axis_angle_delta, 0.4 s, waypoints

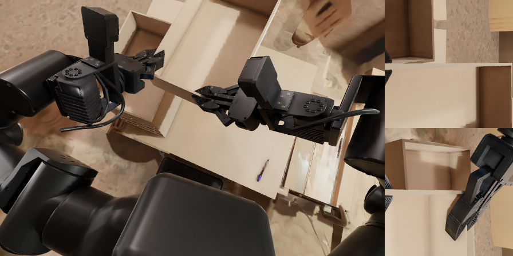R 313 76 528, 8 81 -59, 100 -7 4, 6. L 387 224 512, 81 -12 -58, -9 -99 8, 6. Camera 157 29 951, 18 7 -98, 39 -92 0

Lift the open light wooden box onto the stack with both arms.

right position: -5.9 12.9 -1.5; rotation: 0.38 0.20 0.90 9.4; gripper: 0.0
left position: -8.0 14.3 -0.8; rotation: 0.33 0.25 0.91 9.8; gripper: 0.0
